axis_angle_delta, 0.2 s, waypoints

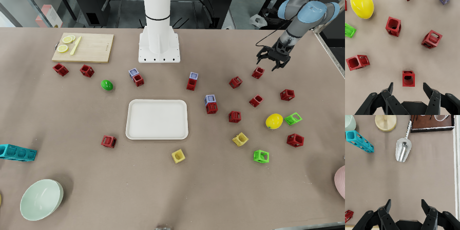R 413 -828 211, 0 0 -100, -4 -100 0, 88. L 237 607 77, 0 1 -100, -59 -81 -1, 88. Camera 804 10 700, -41 7 -91, 5 100 5

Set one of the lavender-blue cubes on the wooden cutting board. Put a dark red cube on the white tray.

left position: -0.5 -0.2 0.0; rotation: -0.47 0.24 -0.85 0.6
